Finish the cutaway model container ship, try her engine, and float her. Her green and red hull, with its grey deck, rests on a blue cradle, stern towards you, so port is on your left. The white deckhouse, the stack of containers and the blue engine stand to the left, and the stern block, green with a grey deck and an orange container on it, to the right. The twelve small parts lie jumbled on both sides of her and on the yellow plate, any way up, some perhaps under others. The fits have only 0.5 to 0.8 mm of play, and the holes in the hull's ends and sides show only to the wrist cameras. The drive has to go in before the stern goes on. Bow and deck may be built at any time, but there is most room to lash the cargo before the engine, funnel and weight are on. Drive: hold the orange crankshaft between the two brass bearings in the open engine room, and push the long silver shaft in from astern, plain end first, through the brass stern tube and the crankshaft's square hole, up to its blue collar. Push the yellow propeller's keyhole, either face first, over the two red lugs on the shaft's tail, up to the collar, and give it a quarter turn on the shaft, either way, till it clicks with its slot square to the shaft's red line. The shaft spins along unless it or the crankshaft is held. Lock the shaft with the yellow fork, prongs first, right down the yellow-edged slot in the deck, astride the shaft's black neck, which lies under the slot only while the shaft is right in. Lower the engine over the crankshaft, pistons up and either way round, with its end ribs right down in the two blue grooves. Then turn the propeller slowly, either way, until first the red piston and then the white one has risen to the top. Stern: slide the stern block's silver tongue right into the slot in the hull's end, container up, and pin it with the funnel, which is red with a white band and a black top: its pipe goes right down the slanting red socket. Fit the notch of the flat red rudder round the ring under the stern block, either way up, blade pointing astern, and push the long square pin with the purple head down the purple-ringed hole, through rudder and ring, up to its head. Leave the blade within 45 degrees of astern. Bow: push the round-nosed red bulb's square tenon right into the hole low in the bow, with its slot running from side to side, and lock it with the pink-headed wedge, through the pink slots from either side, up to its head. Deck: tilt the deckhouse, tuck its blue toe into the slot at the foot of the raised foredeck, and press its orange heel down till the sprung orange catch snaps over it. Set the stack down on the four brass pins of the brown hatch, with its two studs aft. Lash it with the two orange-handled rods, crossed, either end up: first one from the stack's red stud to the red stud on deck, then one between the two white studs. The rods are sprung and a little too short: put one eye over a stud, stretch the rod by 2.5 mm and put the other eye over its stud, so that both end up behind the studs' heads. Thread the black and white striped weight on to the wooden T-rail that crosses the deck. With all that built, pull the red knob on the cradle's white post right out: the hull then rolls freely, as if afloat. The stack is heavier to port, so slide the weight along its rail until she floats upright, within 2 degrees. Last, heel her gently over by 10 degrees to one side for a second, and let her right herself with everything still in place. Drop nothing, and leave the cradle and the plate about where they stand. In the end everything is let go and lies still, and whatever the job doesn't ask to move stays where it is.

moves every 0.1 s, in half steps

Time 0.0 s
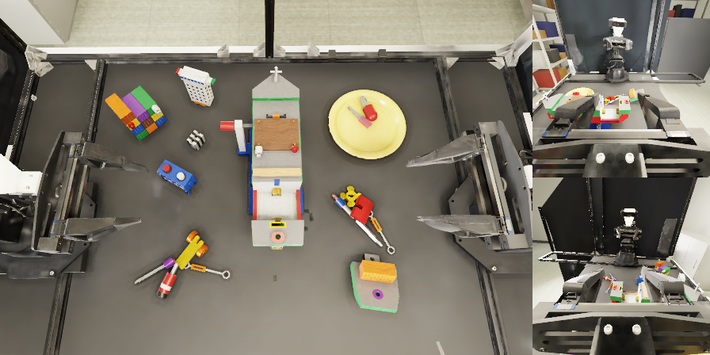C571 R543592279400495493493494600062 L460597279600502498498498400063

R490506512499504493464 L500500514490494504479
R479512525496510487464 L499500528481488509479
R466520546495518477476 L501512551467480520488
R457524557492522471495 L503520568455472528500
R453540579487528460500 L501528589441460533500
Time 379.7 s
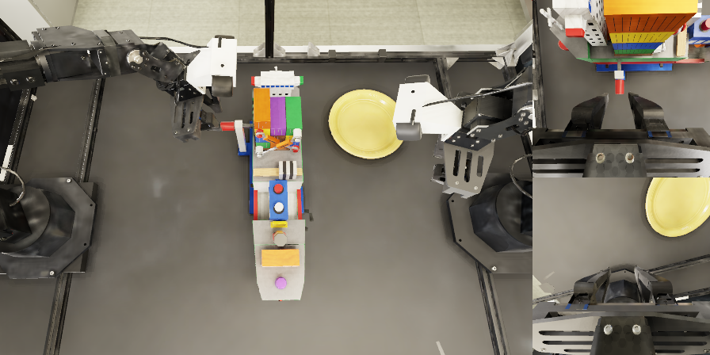C571 R570626298500600499529501596041 L477635326542591501500501400033

L500506497
L500506497
L499504499
hold
hold
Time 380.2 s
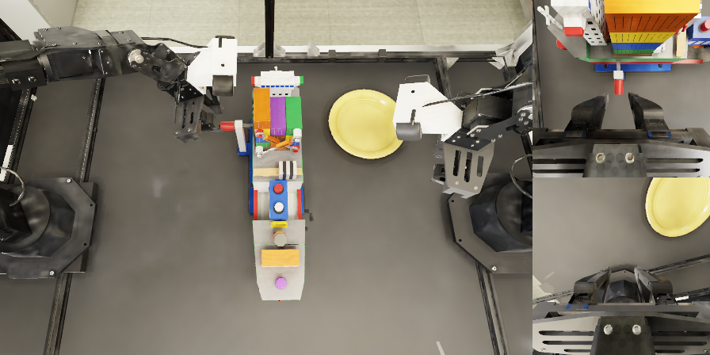C571 R570626298500600499529501596041 L477635325542591499500499400033

hold
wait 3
L503512494
L506522489
L512530492
L514534495
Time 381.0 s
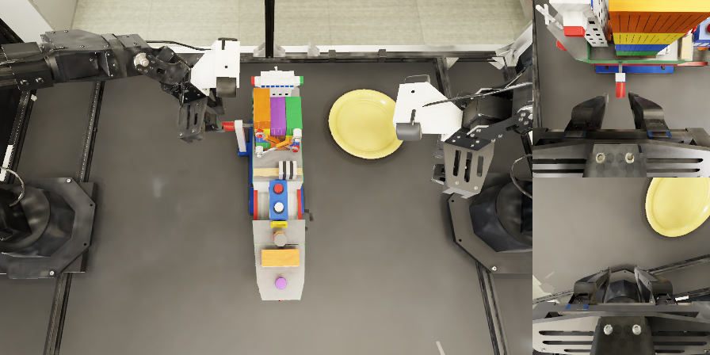C571 R570626298500600499529501596041 L479638326542591500501499400033

L511532495
L510526496
L507514493
L503508492
L500504492
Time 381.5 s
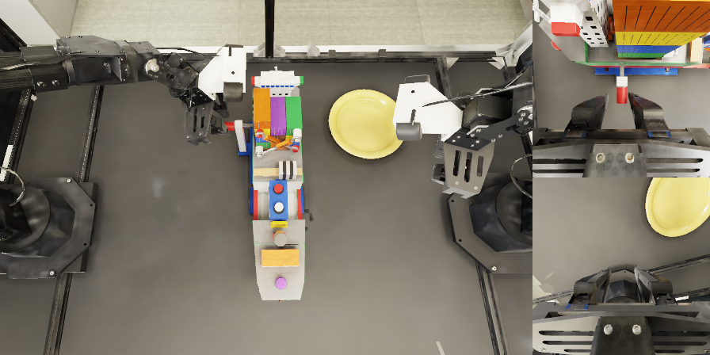C571 R570626298500600499529501596041 L480642327542591500501499400033

L502502493
L502504490
L500502492
L500502492
L500504494
L499504496
hold
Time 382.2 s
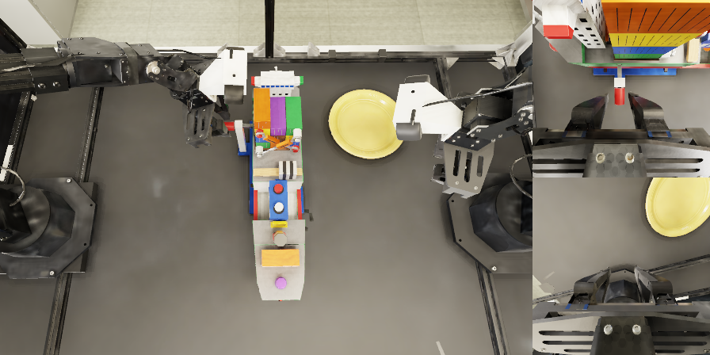C571 R570626298500600499529501596041 L480642326542591499501499400033

hold
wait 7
L500500500500498500468
L500498500501498499468
L500500500500498500482
L499498501500498500487
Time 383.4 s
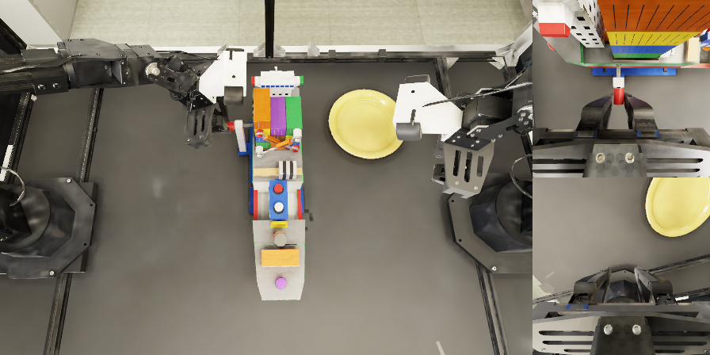C571 R570626298500600499529501596041 L480642325542591499501499400015

L499498501500500500487
L500498500500498500487
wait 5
L497500500
L493498501
L489500500
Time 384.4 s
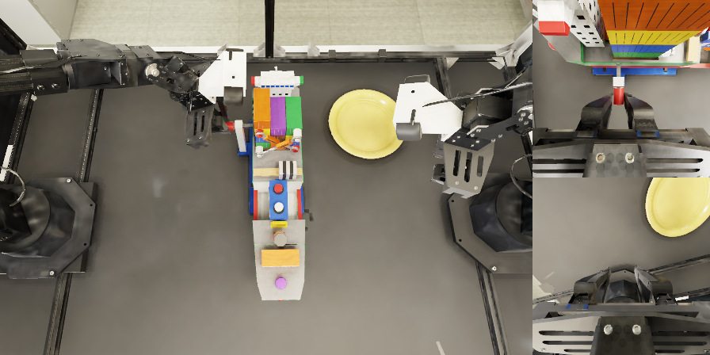C571 R570626298500600499529501596041 L480642325542591500501499400015

L486500500
L486500500
L487500498
L487498498
L487500498
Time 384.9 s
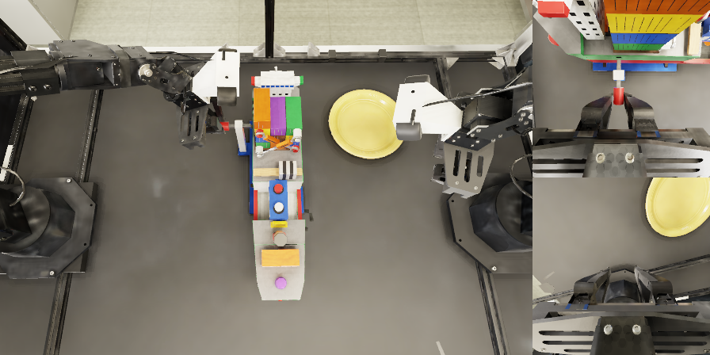C571 R570626298500600499529501596041 L477642325542591500502499400015

L486500500
L487500498
L487500498
L487500498
L490500498
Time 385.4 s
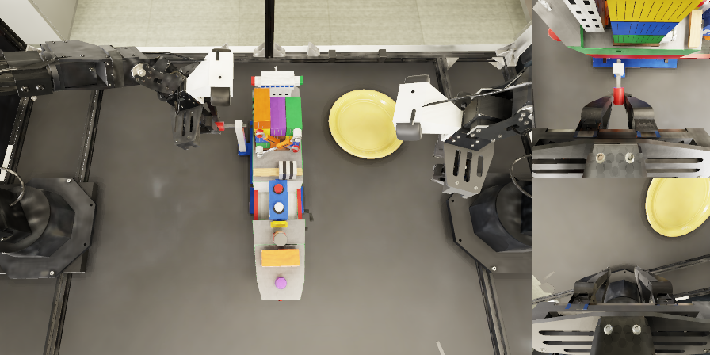C571 R570626298500600499529501596041 L475642325542591500502499400015

L494500497
L494500497
L496500498
L494500500
L494500500
L500500500
L500500500
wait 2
L501500501500500500517
L501500504500500500517
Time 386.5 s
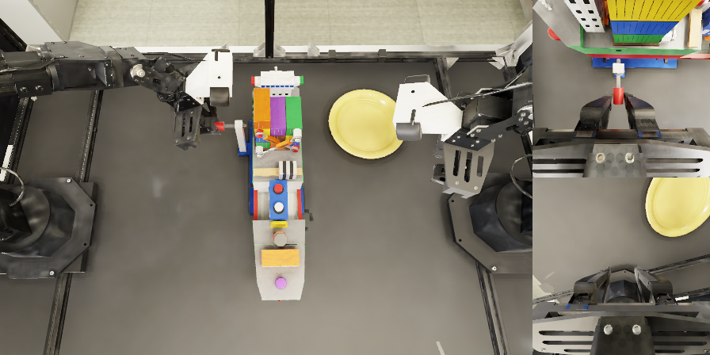C571 R570626298500600499529501596041 L475642325542591500502499400023

L500502506500500500513
L500500506
L500486506
L498474507501500499500
L491454508
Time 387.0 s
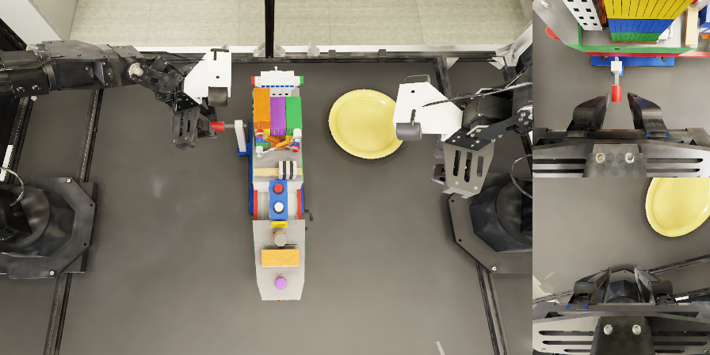C571 R570626298500600499529501596041 L474641324541591499502498400030

L488442511
L504432516503500503500
L519430520501502510500
L547424530501504518471
L565426538501504524471
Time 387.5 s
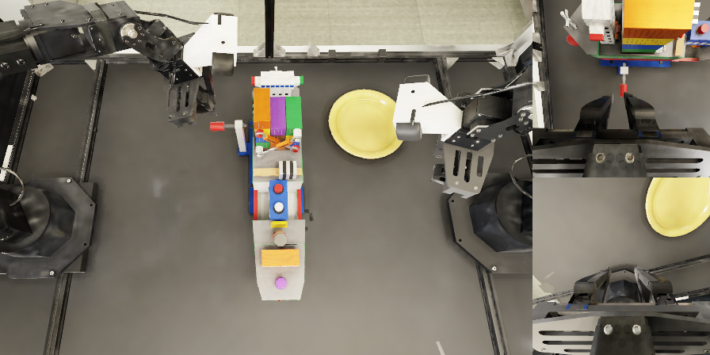C571 R570626298500600499529501596041 L477626329534594499503498400009

L571440532501504521484
L567452525501504516500
L549470520501502510500
L535480514
L521490508
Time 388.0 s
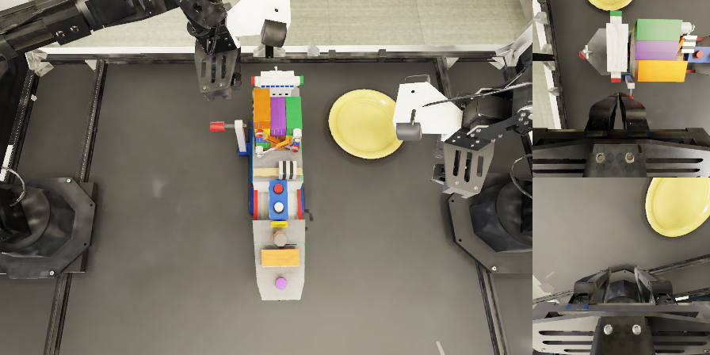C571 R570626298500600499529501596041 L487619333525597498502498400000

L514492503
L510494502
L510494502
L508496500
L504498502
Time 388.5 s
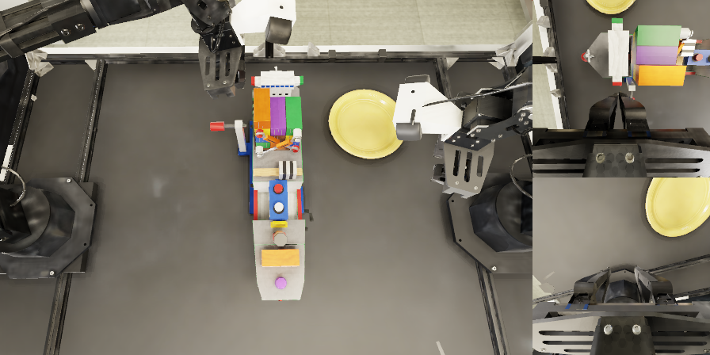C571 R570626298500600499529501596041 L488618334525597499502499400000

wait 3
L503502500
L508504500500502497500
L511500500
L511498500
L513494499
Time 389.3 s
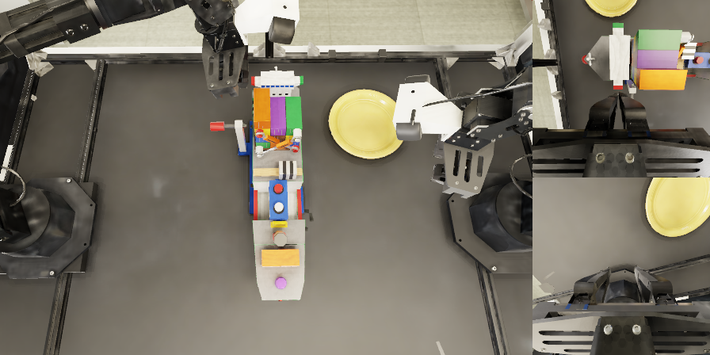C571 R570626298500600499529501596041 L490619334526597499502499400000

L510496499
L510496499
L509496497
L510496499
L510494499
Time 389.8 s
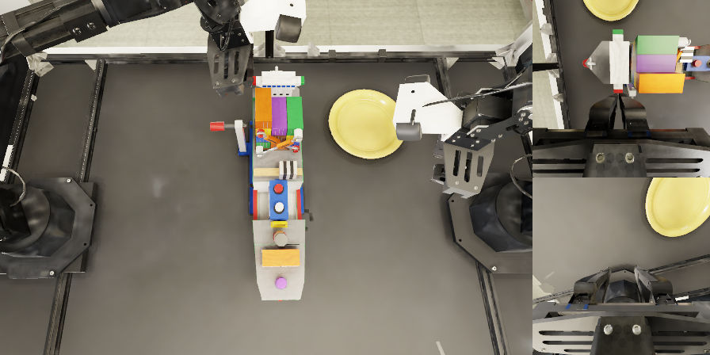C571 R570626298500600499529501596041 L492618334526597499501499400000

L510496499
L509496497
L510494499
L510496499
L510496499
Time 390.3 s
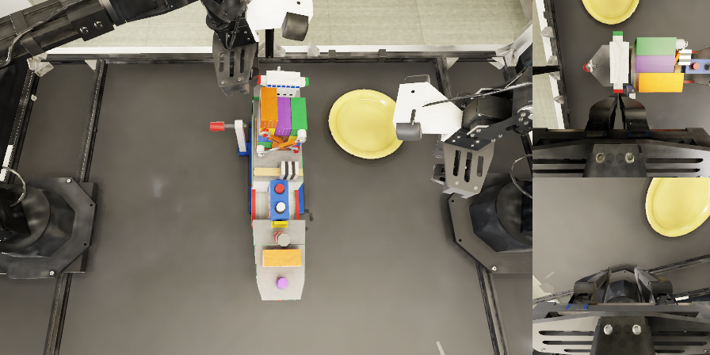C571 R570626298500600499529501596041 L494617334526597499501499400000

L510496499
L509496497
L509496497
L510496499
L510498499
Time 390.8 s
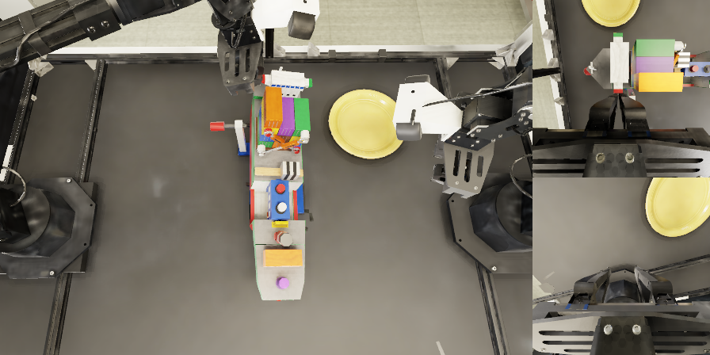C571 R570626298500600499529501596041 L496617334526597499501499400000

L507498499
L503498497
hold
hold
hold
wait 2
